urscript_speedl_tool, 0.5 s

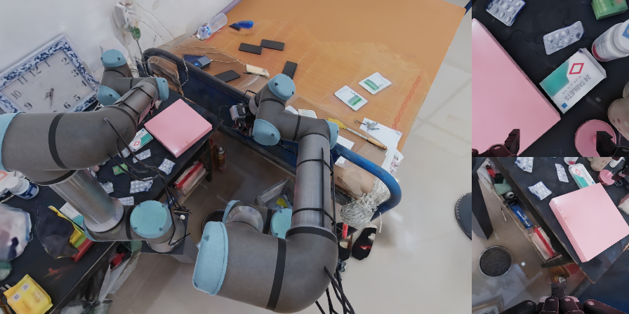R 15 819 560, -40 90 18, -27 -30 92, 1. L -404 932 698, 0 100 0, -100 0 -8, 87. Camera 1042, 1 88 47, 100 -2 0

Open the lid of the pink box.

speedl(in_tool([0.097, -0.022, 0.241, -0.13, 0.47, 1.07]), a=5) # right
rq_move(254) # right
speedl(in_tool([-0.061, -0.043, 0.031, 0.00, 0.00, -1.04]), a=5) # left
rq_move(0) # left
